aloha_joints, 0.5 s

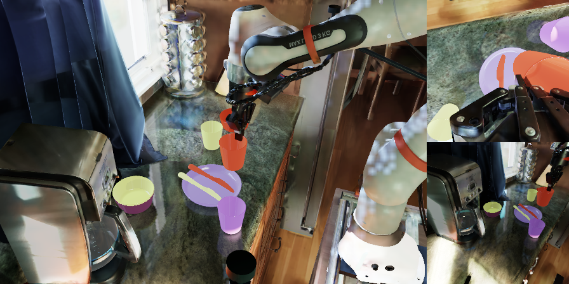R joints -7 -29 -1 -145 5 116 -1, 389 -36 215, -1 8 -100, 16 98 8, 3. Camera 125 811 835, 30 -75 -59, -93 -37 0
[-0.119, -0.508, -0.020, -2.530, 0.084, 2.031, -0.020, 0.03]

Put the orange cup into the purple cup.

[0.000, -0.655, 0.125, -2.701, 0.211, 2.098, 0.171, 0.00]
